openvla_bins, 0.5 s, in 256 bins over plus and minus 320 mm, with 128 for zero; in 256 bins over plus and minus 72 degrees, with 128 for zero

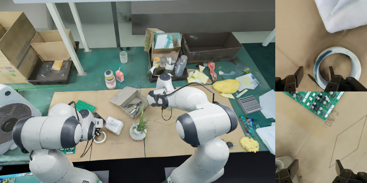R 170 108 1237, 3 57 82, 59 65 -47, 76. L -324 323 1215, 0 56 83, 75 55 -37, 55. Camera 1210, 0 -56 -83

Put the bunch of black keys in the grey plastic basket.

177 151 118 128 137 141 220 128 128 128 128 128 128 162
